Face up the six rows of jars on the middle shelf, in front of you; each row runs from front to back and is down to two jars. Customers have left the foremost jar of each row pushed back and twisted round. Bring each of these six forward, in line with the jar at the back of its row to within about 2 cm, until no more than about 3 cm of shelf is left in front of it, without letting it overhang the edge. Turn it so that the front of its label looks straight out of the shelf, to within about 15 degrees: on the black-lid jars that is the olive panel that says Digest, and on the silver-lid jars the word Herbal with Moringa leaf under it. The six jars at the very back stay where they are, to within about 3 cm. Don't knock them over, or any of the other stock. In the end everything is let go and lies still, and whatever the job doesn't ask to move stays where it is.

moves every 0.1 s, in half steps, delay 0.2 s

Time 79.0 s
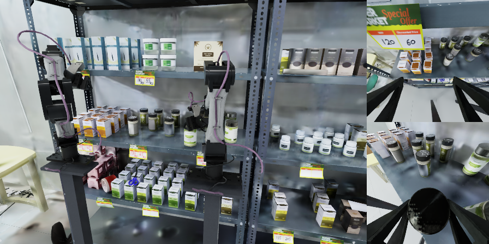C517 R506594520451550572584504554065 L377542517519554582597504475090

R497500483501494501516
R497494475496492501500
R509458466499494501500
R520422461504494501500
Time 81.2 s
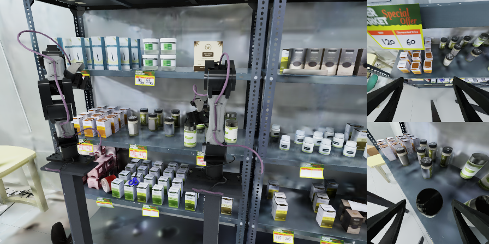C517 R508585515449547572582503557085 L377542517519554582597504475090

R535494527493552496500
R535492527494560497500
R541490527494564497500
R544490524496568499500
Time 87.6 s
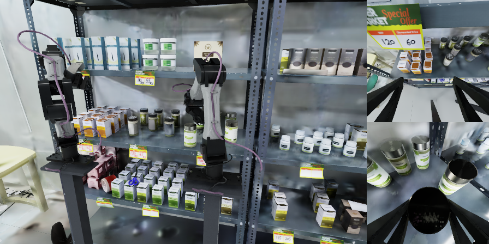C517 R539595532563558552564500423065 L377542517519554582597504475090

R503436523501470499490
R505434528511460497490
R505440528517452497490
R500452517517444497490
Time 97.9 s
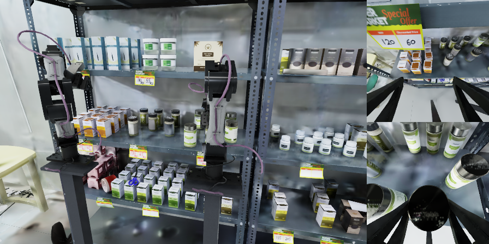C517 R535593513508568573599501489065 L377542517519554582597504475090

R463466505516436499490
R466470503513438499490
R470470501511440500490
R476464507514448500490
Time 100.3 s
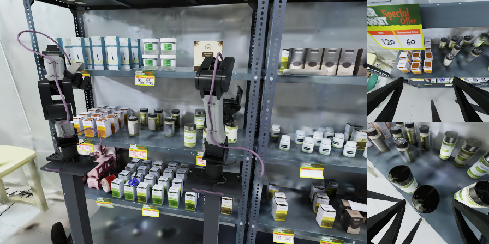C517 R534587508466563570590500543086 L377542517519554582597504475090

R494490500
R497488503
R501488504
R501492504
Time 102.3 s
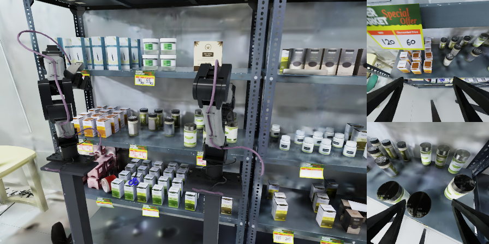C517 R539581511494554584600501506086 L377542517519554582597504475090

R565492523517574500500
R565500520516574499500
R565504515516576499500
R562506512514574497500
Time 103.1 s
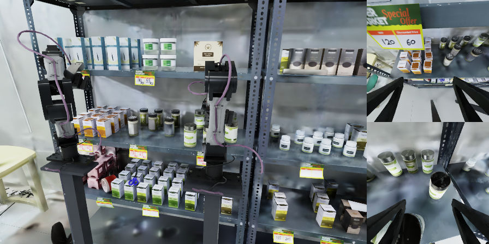C517 R549585517541550576588500453086 L377542517519554582597504475090

R554494523509566494500
R556498520504564496500
R554502515500560497500
R544506502499550496500
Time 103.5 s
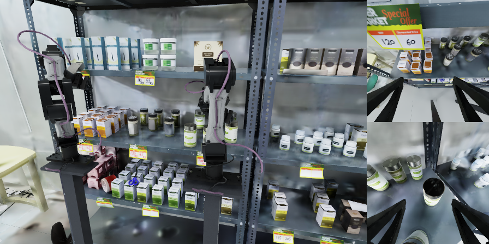C517 R554584523560547564572501431086 L377542517519554582597504475090

R535506496499538496500
R528508495497530494500
R525506500499526493500
R524502504499522493500
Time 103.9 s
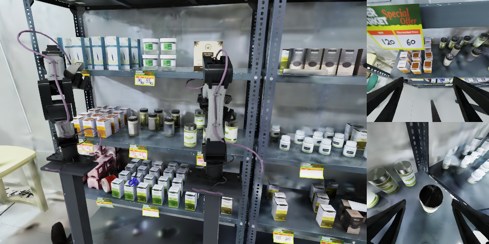C517 R559584527570548552559502419086 L377542517519554582597504475090

R521502499499520493500
R521508493499516493500
R521514490499514493500
R521522490497512491500
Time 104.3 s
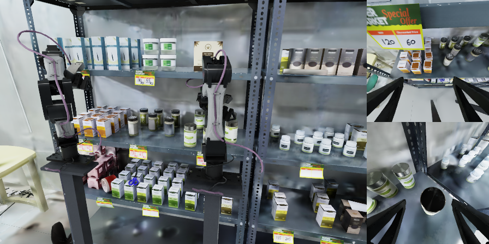C517 R560584529573549548554502416086 L377542517519554582597504475090

R520518492499512493500
R518514490499512493500
R520510489500512492500
R517508489500512492500
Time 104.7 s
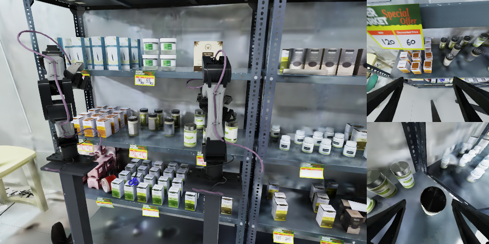C517 R560585530573549548554501416086 L377542517519554582597504475090

R517508489500512492500
R518510487499512493500
R516508487499510493500
R513506490500508494500
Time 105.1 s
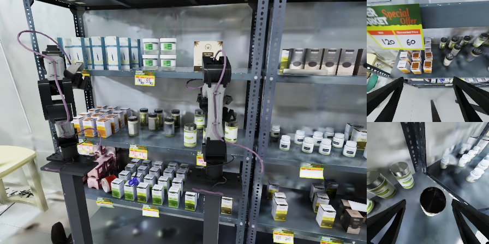C517 R561585530574548547553501415086 L377542517519554582597504475090

R507502493
R503502497
hold
hold
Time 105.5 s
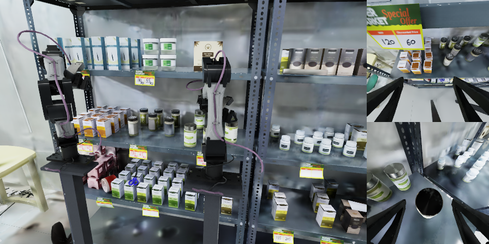C517 R563586528577546544550499413086 L377542517519554582597504475090

hold
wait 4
R506518511504498501500
R514534526508496503500
R520550520503496503500
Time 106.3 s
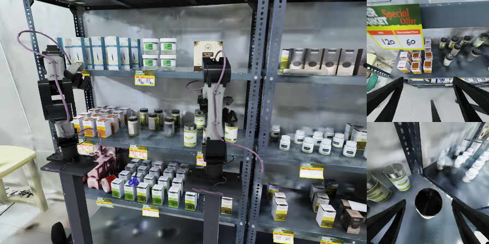C517 R563586528577546544549500413086 L377542517519554582597504475090

R518554516497496503500
R507528513499494501486
R500506514501494501486
R496494513504494501492
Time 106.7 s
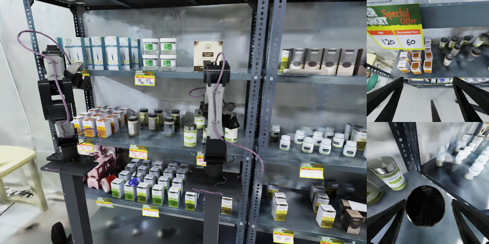C517 R567595529578547541548499412083 L377542517519554582597504475090

R496494510
R494496508
R494496508
R496498507499496501479
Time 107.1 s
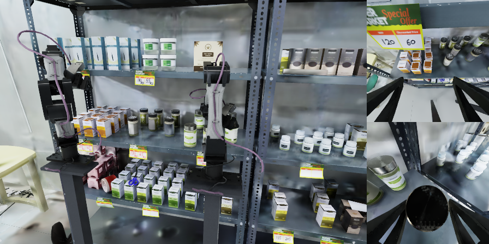C517 R567595530578546542548500412073 L377542517519554582597504475090

R496498504500496500479
R497496503500498500487
R497498503500498500487
R499498501501498501487
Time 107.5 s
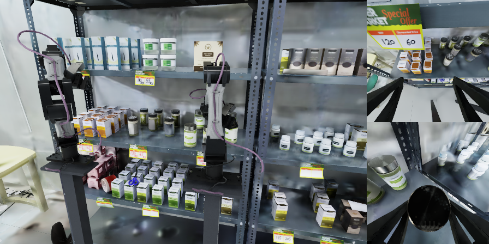C517 R567595530577547543549500413065 L377542517519554582597504475090

R500476503499496501490
R500456503499492501490
R501446507500484500490
R507438510504478499490
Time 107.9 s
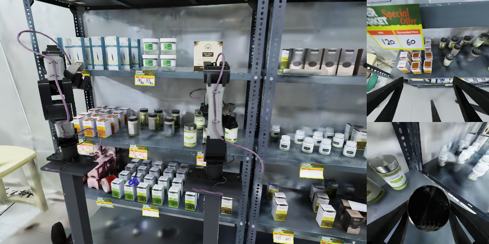C517 R567595530576548544551499414065 L377542517519554582597504475090

R514442506511472497490
R517454494513466496490
R518462487513468496490
R517458489516472496490
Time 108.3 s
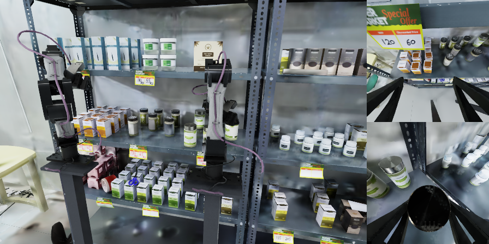C517 R568592529570550551560498420065 L377542517519554582597504475090

R513456499520478495490
R510458501521484493490
R506470506521490493490
R507478507520494495490
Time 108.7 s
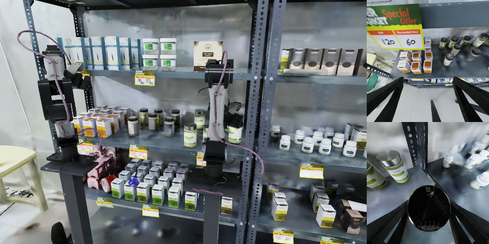C517 R570593524563551559569498428065 L377542517519554582597504475090

R506488509516498496490
R506500509513500496490
R507498510511502497522
R506494509509502497522
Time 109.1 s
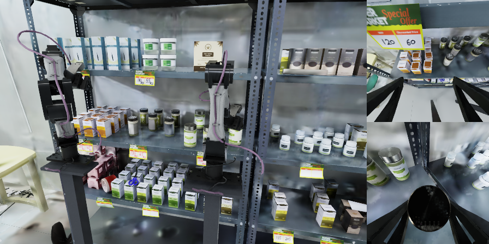C517 R570595523560550562572499431065 L377542517519554582597504475090

R503486500504502499517
R499486490500504500500
R486454480
R476422470503502500500
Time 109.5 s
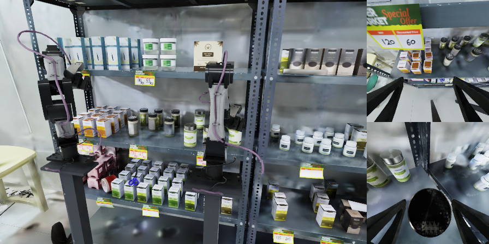C517 R571595523561548563572500431086 L377542517519554582597504475090

R482428476
R490458484
R500498492496506501500
R501506496494506500500
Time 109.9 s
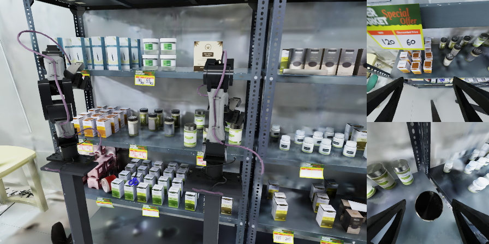C517 R568585520560546566573502432086 L377542517519554582597504475090

hold
R501496501
R503494503
R503492503
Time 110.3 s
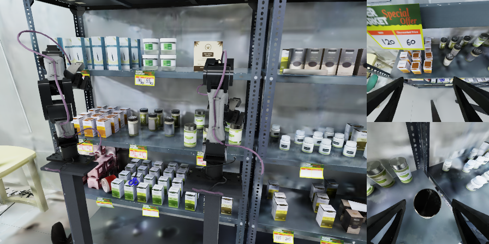C517 R568586519561548564572500431086 L377542517519554582597504475090

R503494503
hold
hold
hold
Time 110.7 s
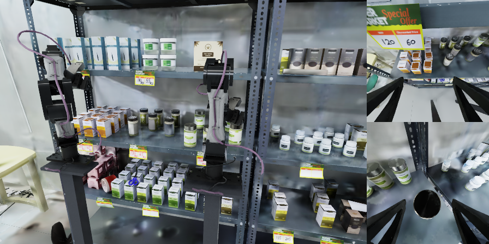C517 R568585519562547563571500430086 L377542517519554582597504475090

hold
R501504493499510501500
R506506486497520503500
R504510479494532503500
R507510473493540504500
R503510472491544506500
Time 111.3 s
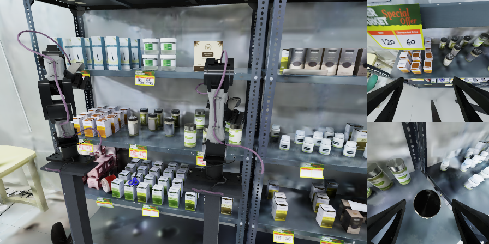C517 R568585519565548559568500426086 L377542517519554582597504475090

R502510470490548504500
R499510473490546504500
R497510475490542504500
R499508479491532503500
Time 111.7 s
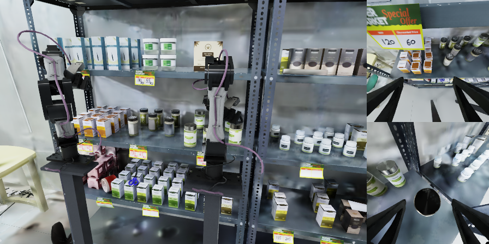C517 R567585519573551546553500415086 L377542517519554582597504475090

R502506484493522499500
R502504487493514499500
R503504492494510497500
R506506494497508497500
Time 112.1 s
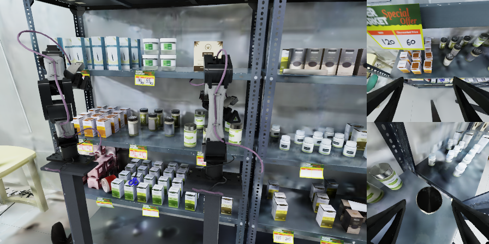C517 R565585519577553535541500409086 L377542517519554582597504475090

R510512496499506499500
R511516497
R511512497
R510506496
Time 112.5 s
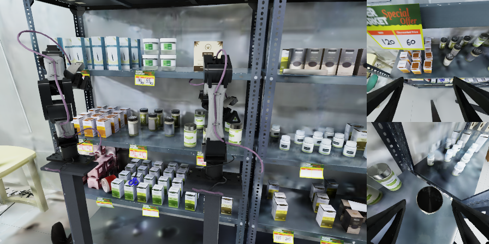C517 R565585520578553533539500408086 L377542517519554582597504475090

R507502496
R507502496
R507502496
R509502494
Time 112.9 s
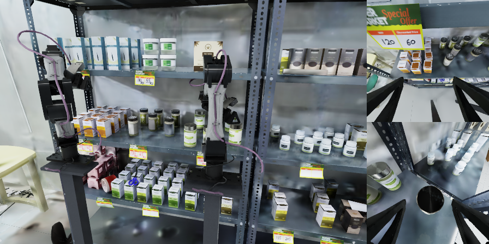C517 R565586520578553533539500408086 L377542517519554582597504475090

R507502496
R506502494
R506504494
R504504496
R501504496
R501504496
R500504497
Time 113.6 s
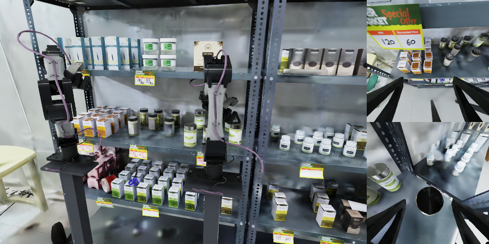C517 R566586520579552533538500408086 L377542517519554582597504475090

R500504497
R500504497
R500504497
R500504497
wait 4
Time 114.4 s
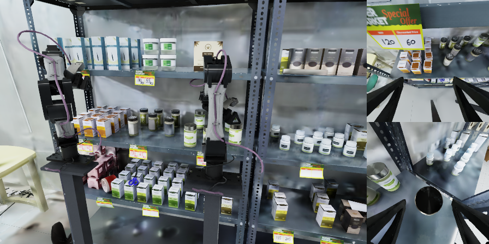C517 R566586520579553532538500408086 L377542517519554582597504475090

R510516513507498499500
R518530524511496497500
R522548517504498499500
R521552510500498500500
R510528510501496501486
R501510513503496503486
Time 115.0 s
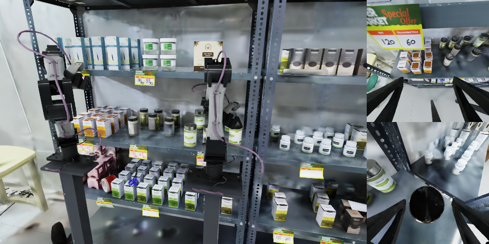C517 R570593520580551531537499407086 L377542517519554582597504475090

R496496516504494504492
R494498511503496503500
R494498511503496503500
R494498511503496503500
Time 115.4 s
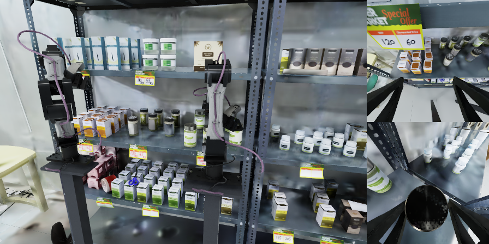C517 R571596520580551531536499407073 L377542517519554582597504475090

R494498511503496503479
R496498510501496501479
R496498507501498501487
R497498506501498501487
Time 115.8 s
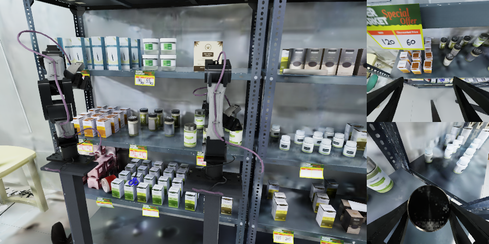C517 R571596520580551532537500407065 L377542517519554582597504475090

R497498506501498501487
R497478508499494501490
R496458510499490501490
R496448518500480500490
R497440523504474499490
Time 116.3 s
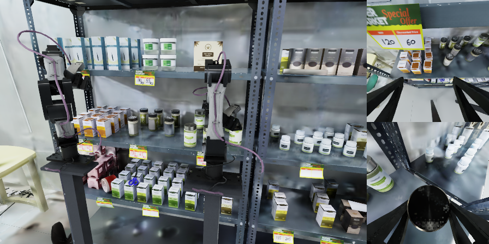C517 R570596521579552533539499408065 L377542517519554582597504475090

R500440525509462497490
R500446525511454494490
R496460510510448496490
R490466501506446497490
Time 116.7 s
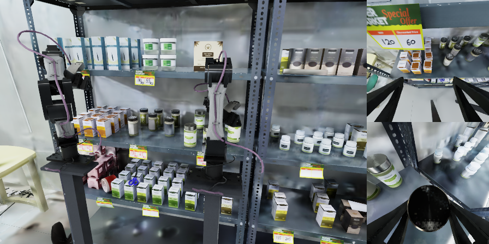C517 R569592524572555543552498415065 L377542517519554582597504475090

R477454491510446496490
R466442486514446494490
R454436470517448494490
R448438459517452494490
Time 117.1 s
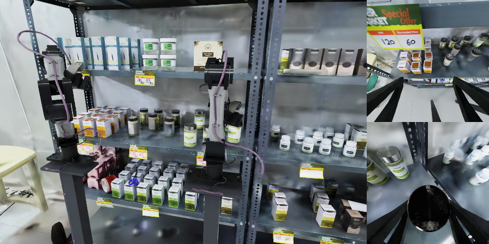C517 R568591521558558558571498430065 L377542517519554582597504475090

R454448461514462494490
R452476457511458494490
R451502450509454494490
R461514457507456496490
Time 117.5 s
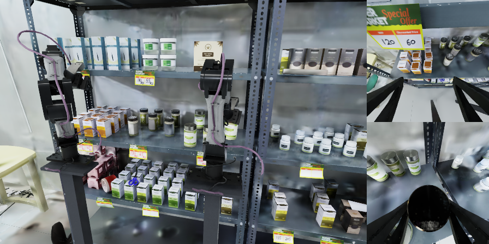C517 R561584515544553573585501448065 L377542517519554582597504475090

R472502480511460494490
R486486506516468493490
R497484511517478492490
R501488513518486493490
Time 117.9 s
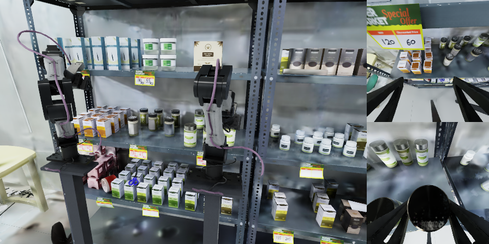C517 R556590507530555578593501463065 L377542517519554582597504475090

R506496514518492493490
R501510507513494496490
R500514506510496496490
R500502506510498496490
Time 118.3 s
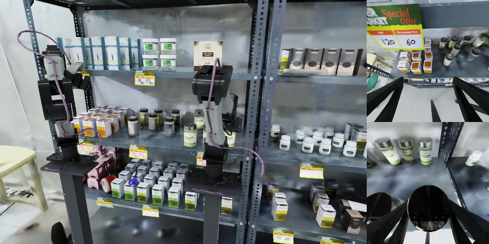C517 R556593507525554580595502469065 L377542517519554582597504475090

R501488507511498494516
R501490501509498497516
R496488493504498499512
R493492482499500501500
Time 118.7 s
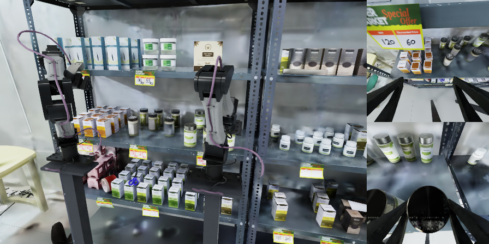C517 R556595507524553581595502470073 L377542517519554582597504475090

R492472474
R490458470500500500500
R495466477
R497482486
